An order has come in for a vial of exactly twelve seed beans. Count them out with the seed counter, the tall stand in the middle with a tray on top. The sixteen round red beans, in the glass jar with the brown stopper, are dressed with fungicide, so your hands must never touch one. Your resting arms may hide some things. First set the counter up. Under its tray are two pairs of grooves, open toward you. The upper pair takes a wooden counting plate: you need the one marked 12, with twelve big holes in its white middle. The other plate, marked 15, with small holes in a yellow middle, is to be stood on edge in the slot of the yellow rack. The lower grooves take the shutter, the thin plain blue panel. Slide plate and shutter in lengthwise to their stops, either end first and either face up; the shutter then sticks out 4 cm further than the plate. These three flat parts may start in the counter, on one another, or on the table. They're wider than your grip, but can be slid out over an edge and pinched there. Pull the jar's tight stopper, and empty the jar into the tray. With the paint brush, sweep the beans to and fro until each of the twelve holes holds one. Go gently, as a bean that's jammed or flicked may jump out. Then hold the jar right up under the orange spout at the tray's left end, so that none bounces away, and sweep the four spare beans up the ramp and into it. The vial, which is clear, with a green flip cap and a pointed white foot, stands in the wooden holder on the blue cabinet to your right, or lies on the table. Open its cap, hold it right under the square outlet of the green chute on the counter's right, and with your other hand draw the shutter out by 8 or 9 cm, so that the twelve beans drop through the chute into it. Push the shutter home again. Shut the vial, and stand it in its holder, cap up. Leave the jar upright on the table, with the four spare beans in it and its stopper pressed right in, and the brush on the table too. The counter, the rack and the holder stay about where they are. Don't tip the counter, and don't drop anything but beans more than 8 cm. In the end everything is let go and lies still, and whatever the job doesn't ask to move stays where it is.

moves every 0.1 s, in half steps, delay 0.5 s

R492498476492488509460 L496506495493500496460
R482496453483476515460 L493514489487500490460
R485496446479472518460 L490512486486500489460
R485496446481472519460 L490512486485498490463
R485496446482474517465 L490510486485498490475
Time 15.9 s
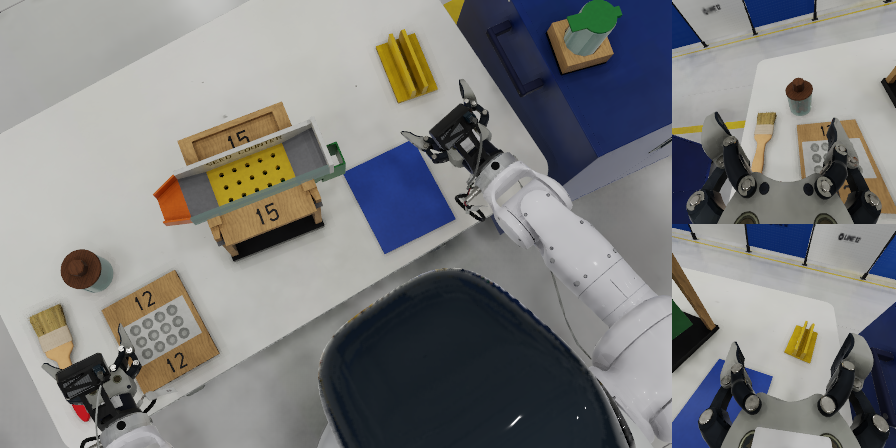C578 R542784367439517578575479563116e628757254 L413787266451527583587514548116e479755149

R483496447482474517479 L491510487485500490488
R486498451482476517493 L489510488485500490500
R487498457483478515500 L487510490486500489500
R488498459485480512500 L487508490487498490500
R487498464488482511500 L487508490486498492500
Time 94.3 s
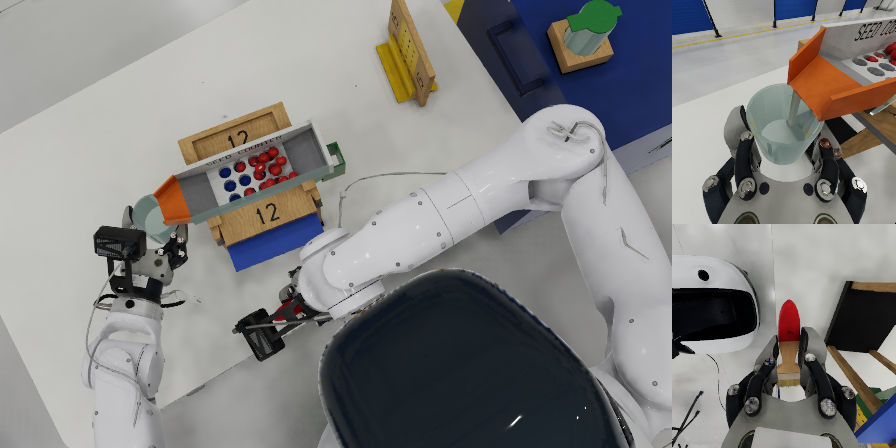C578 R487789282468594491448490585026e581721320 L441777312515523596599489487075e448751180

R499398547486508529490e571488488
R493396552486506529490e558490487
R488396556486506529490
R486398564487508528490
R485396566489508529490
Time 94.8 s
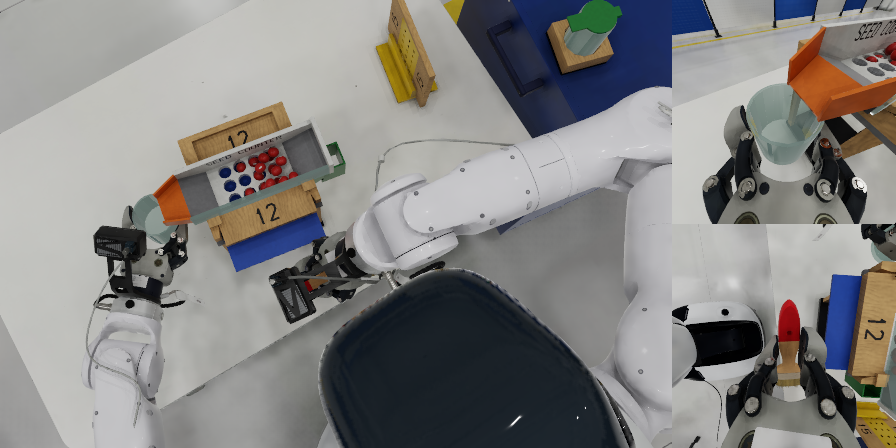C578 R489762289442579480457491590026e605715322 L441777312515523596599489487075e448751180

R488404565489508529490
R490414562489506526490
R491426563489506526490
R493430564490506527490
R501456562490504524490e513516491
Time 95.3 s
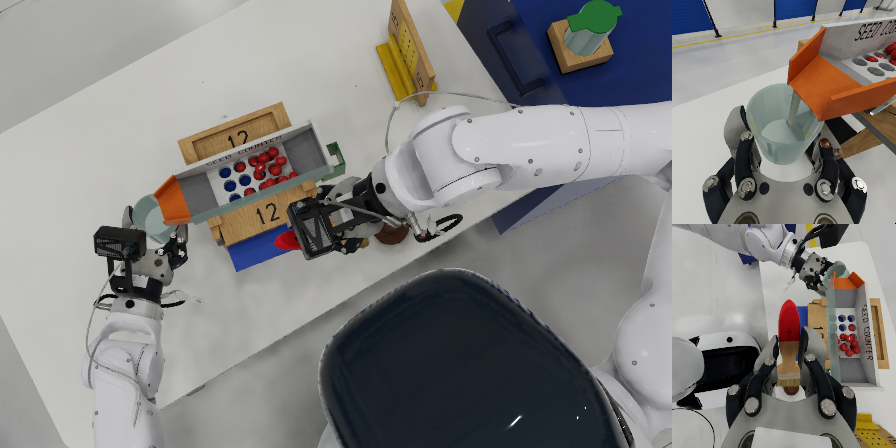C578 R487735302423558474463492593026e617711320 L441777312515523596599489487075e448751180

R504476557491504522490e511520490
R507488554492504521490
R506486551493502519490
R508496555493502519490
R511504559493502522490
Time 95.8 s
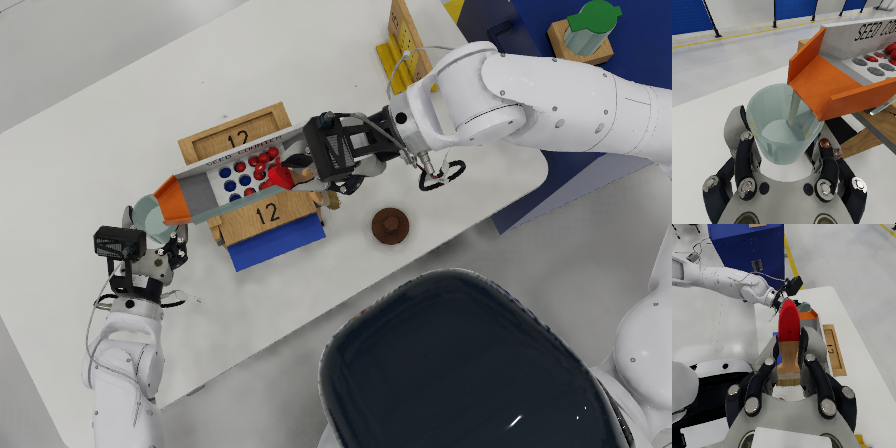C578 R485715317411535472468493595026e621710319 L441777312515523596599489487075e448751180

R510512551494502517490
R510512541493502515490
R505508526495500511490
R503508518497500505490
R500502507
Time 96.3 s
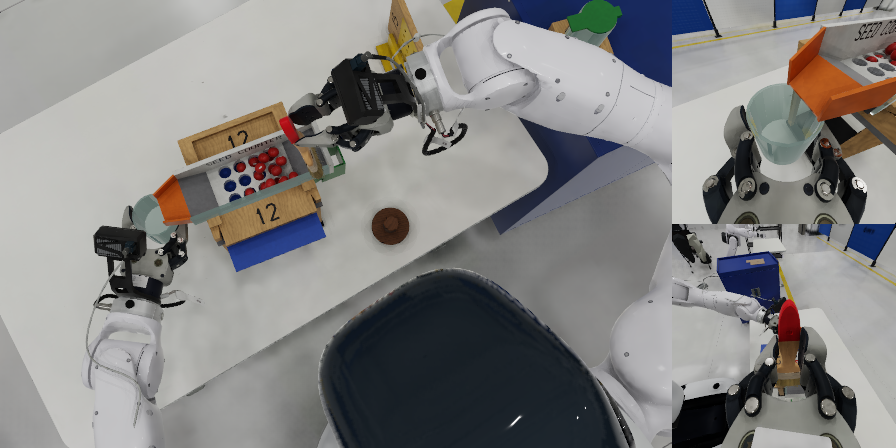C578 R488712330405516472471493595026e623714317 L441777312515523596599489487075e448751180

hold
hold
hold
hold
hold
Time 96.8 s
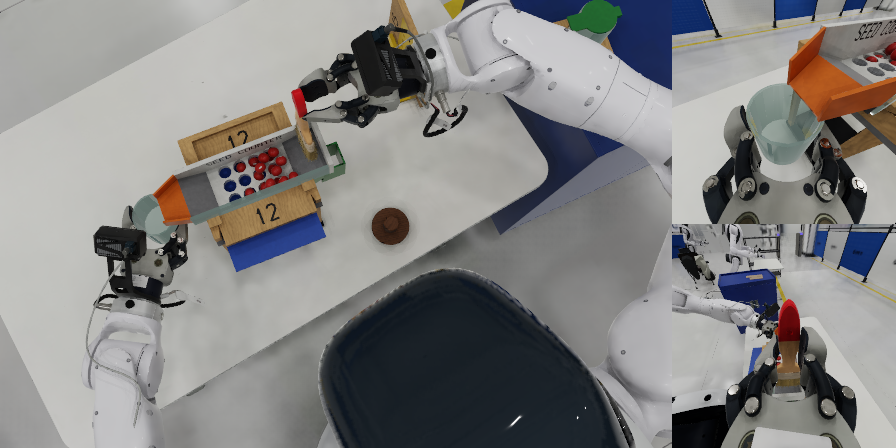C578 R489714337404508473472494596026e623717316 L441777312515523596599489487075e448751180

R501520498499498502490
R501542498497496501490
R498556499
R497556498
R485540490
R472526487
R465514485
R463516484
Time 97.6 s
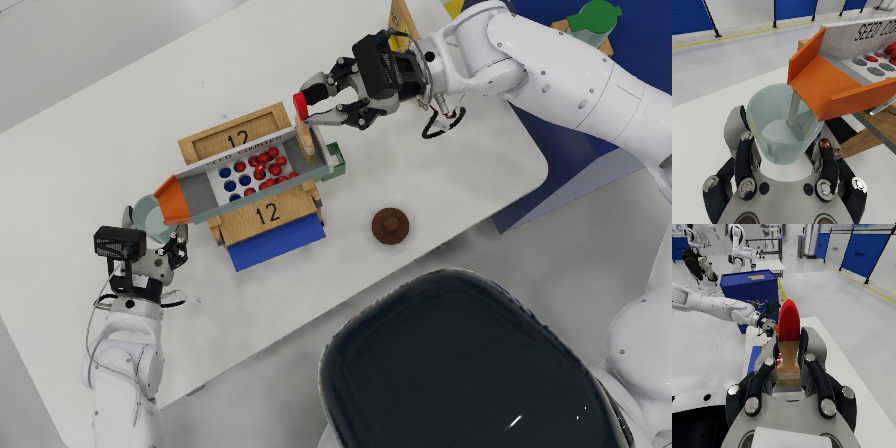C578 R489720337405506471470494595026e621719316 L441777312515523596599489487075e448751180

R461512483
R461510483
R462504486
R460502485
R460498485
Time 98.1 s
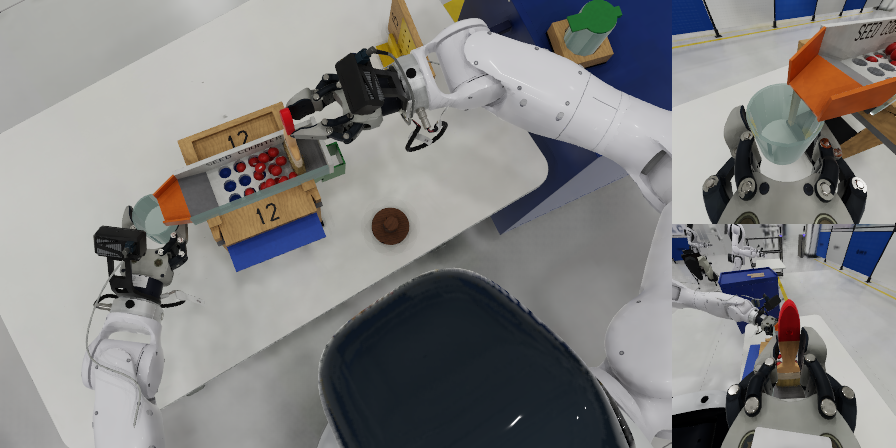C578 R483726334405506471470495595026e617723316 L441777312515523596599489487075e448751180

R461500483
R461500483
R460500485
R460500485
R460500485
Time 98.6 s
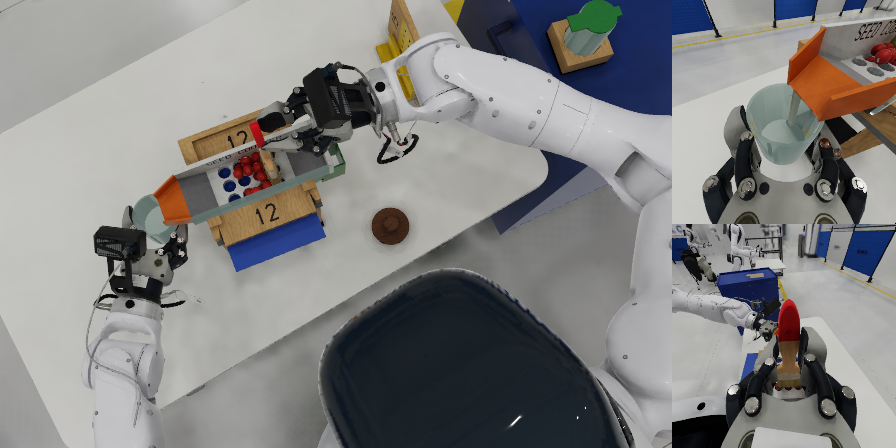C578 R473727330405506471470495595026e609727317 L441777312515523596599489487075e448751180

R476500490
R480500490
R478500493
R476500490
R484500495
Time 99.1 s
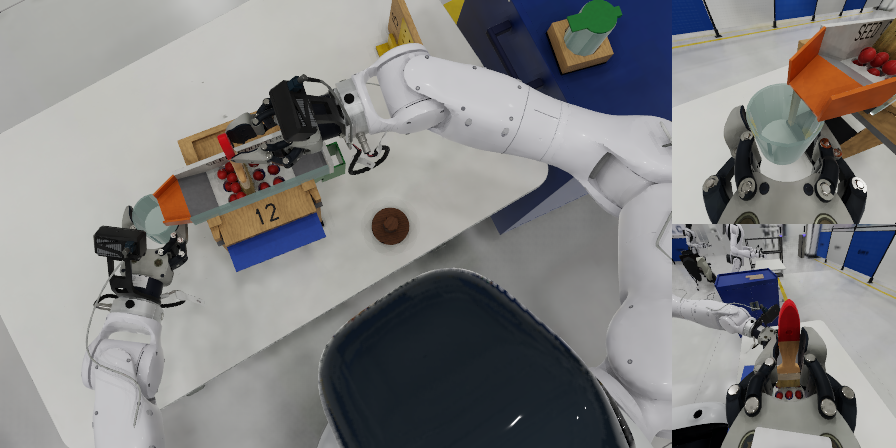C578 R463727326405506471470495595026e602728318 L441777312515523596599489487075e448751180

R489502495
R486500496
R484500495
R484500495
R486500496
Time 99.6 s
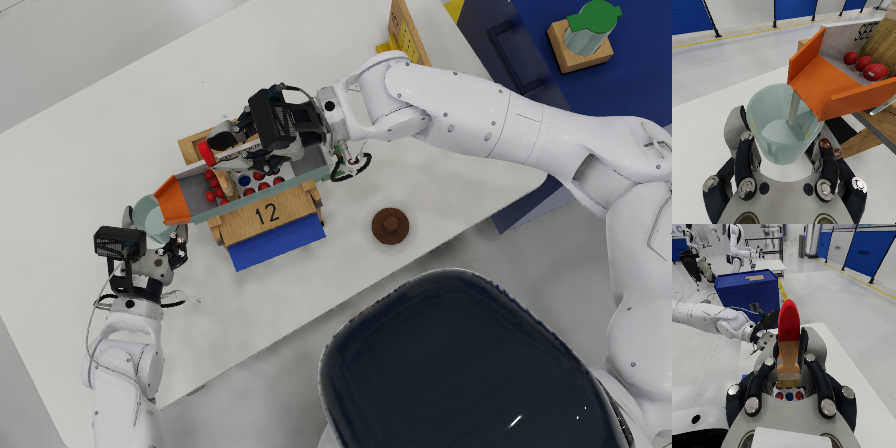C578 R459727324405506470470495595026e597729318 L441777312515523596599489487075e448751180

R489500495
R494500499
hold
hold
hold
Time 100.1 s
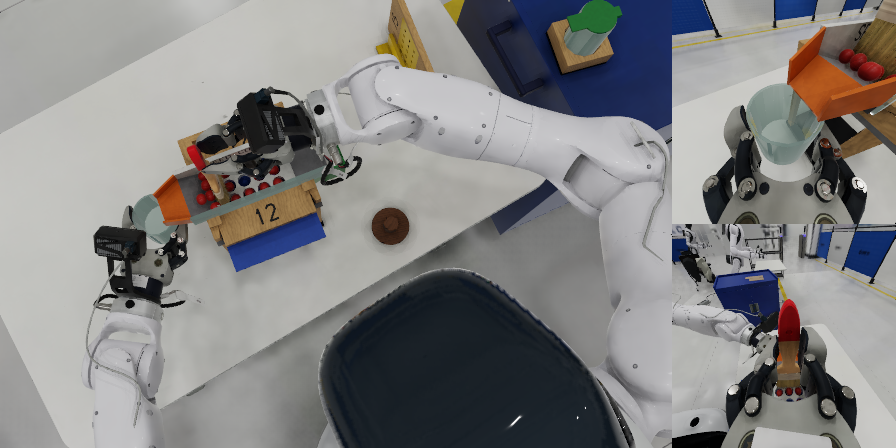C578 R455727323405506470470495595026e595730318 L441777312515523596599489487075e448751180

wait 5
R501474498
R503448499499502502490
R482446491
R458466483
R459496479
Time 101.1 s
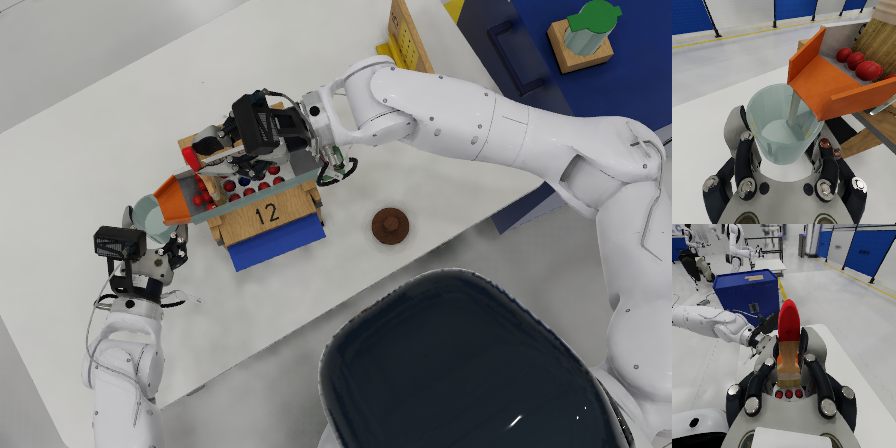C578 R455727323405507470470495595026e593729318 L441777312515523596599489487075e448751180

R472518485
R494532499
R510534504
R524528510
R534522514e530514493
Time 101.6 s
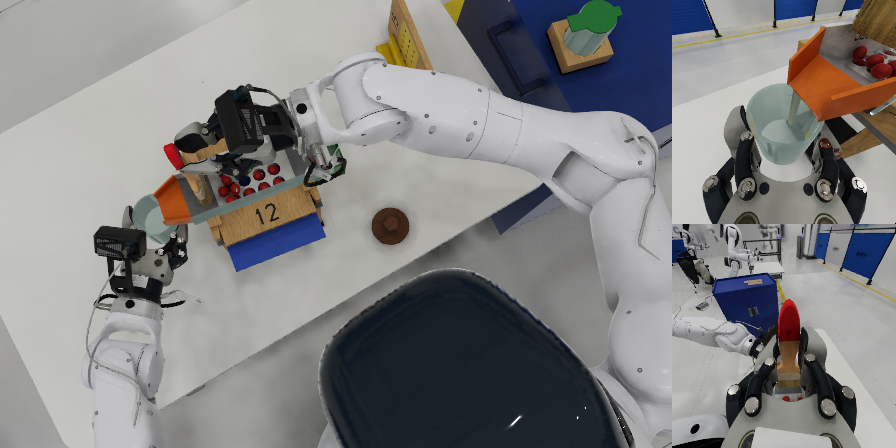C578 R449719320404506471471495596026e590728319 L441777312515523596599489487075e448751180

R536516513e533512492
R535514515
R537508516
R539504517
R540500515
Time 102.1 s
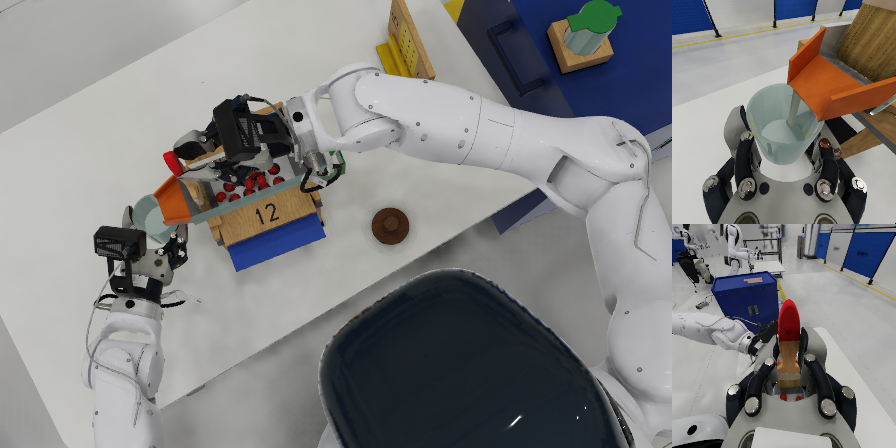C578 R451726321404506471471495596026e591730318 L441777312515523596599489487075e448751180

R538500514
R538500514
R537500516
R539498517
R540500515
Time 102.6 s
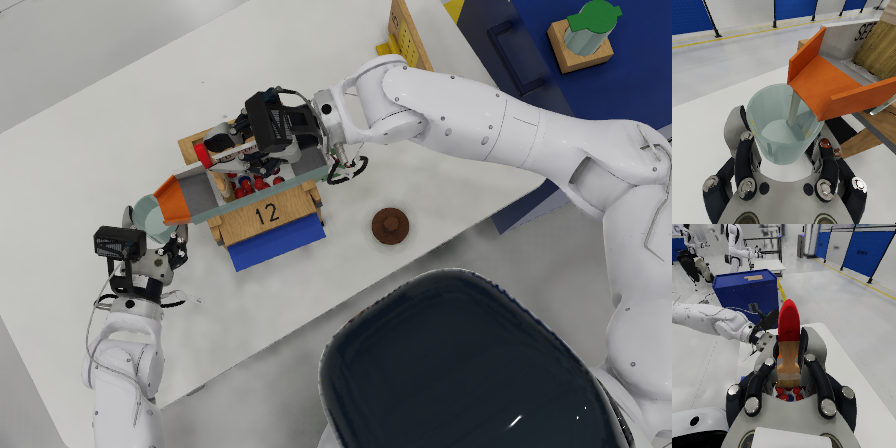C578 R460727325404506471471495596026e599730317 L441777312515523596599489487075e448751180

R540500515
R538500514
R537500516
R538500514
R538498514
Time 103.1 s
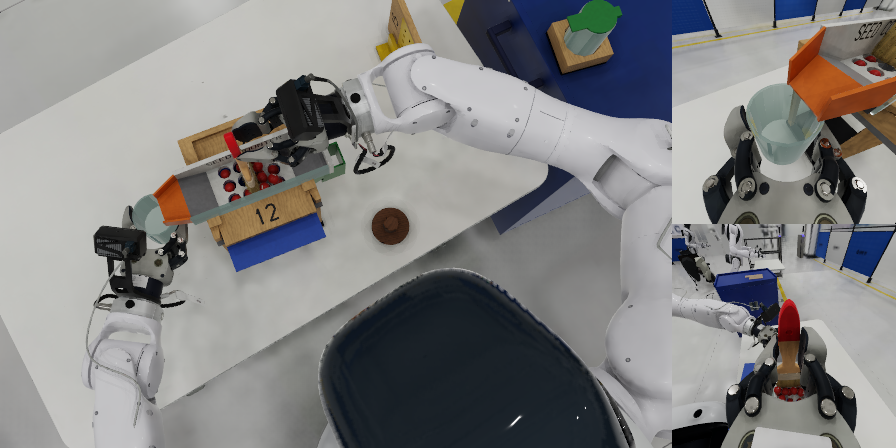C578 R469728328404506471471495596026e606729317 L441777312515523596599489487075e448751180

R540500515
R524474510
R510446504
R522446509
R545462519
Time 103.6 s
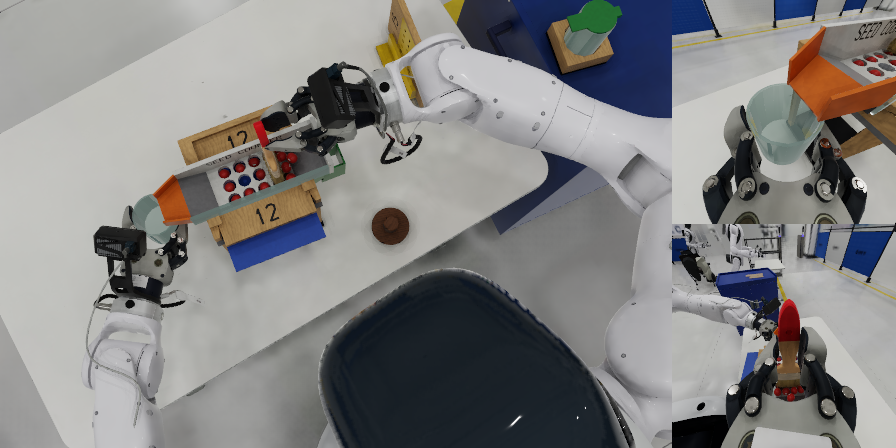C578 R478727332404506471471495596026e613726316 L441777312515523596599489487075e448751180

R546498521
R535516515
R512532503
R496534500
R478526491
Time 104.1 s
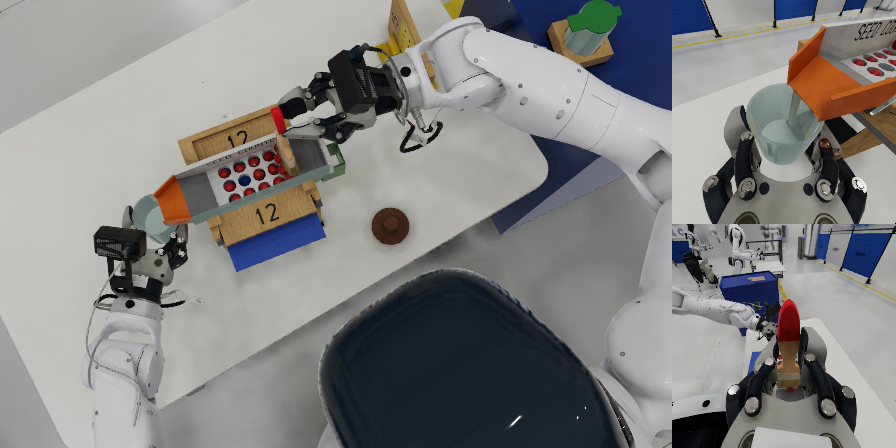C578 R485719335404506471471496596026e618723316 L441777312515523596599489487075e448751180

R468520487
R466514483
R466514483
R466508483
R464504482
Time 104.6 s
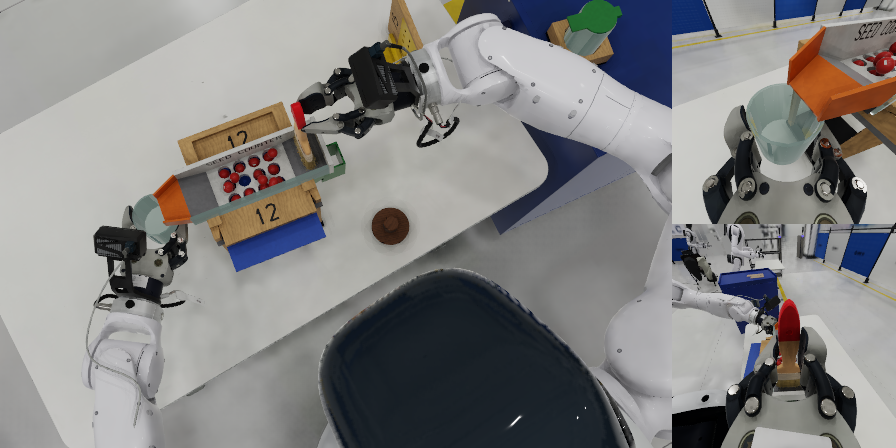C578 R487725336404506472471495596026e620723315 L441777312515523596599489487075e448751180

R463498484
R463500484
R465500485
R465500485
R463498484
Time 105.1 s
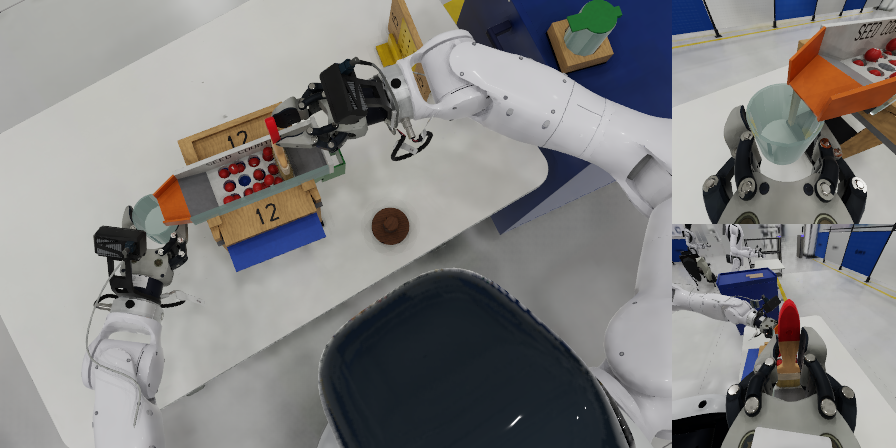C578 R478727332404506472471495596026e613727316 L441777312515523596599489487075e448751180

R463500484
R464500482
R463500484
R479500489
R482498491
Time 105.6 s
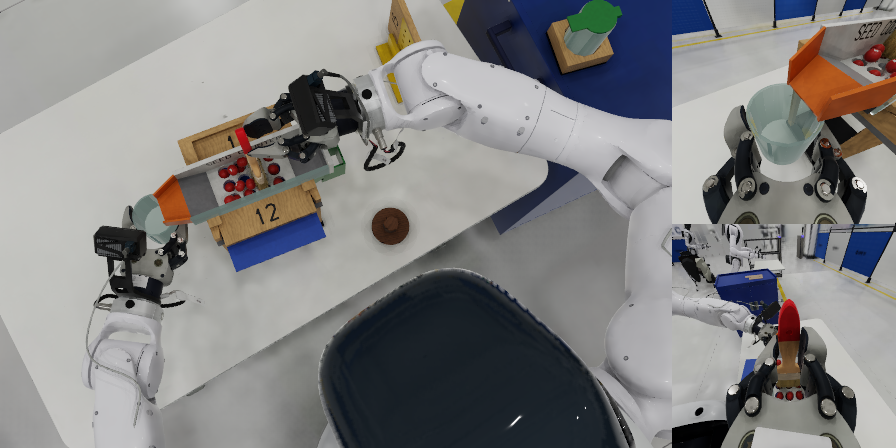C578 R469727328404506472471495596026e606729317 L441777312515523596599489487075e448751180

R479500492
R476500490
R487500494
R490498496
R489500495
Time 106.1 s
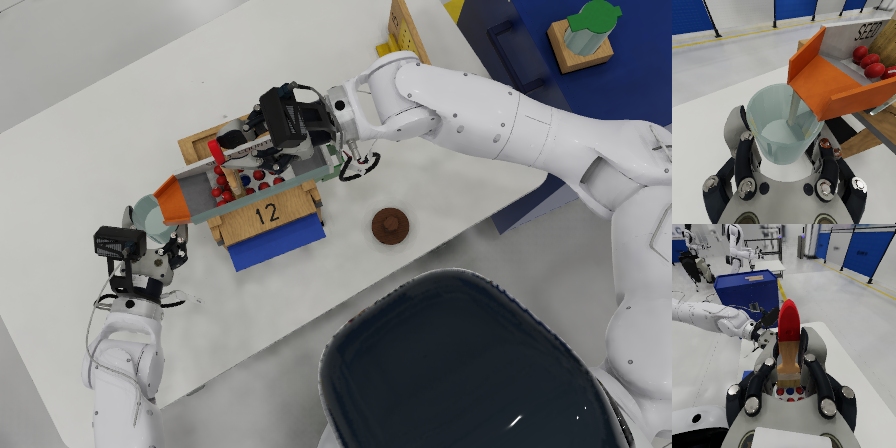C578 R462727325404506472471495596026e600730317 L441777312515523596599489487075e448751180

R485500493
R487500494
R487498494
R490498496
R497500498
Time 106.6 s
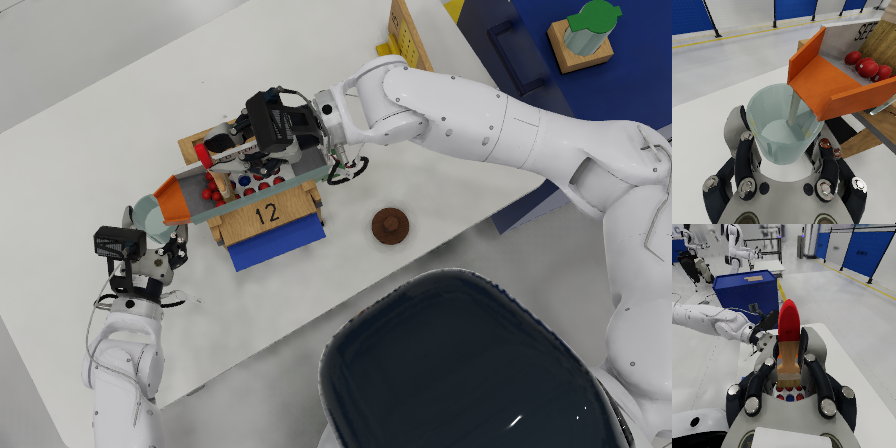C578 R458727323404506471471495596026e597731317 L441777312515523596599489487075e448751180

hold
hold
hold
R500474500
R500448500
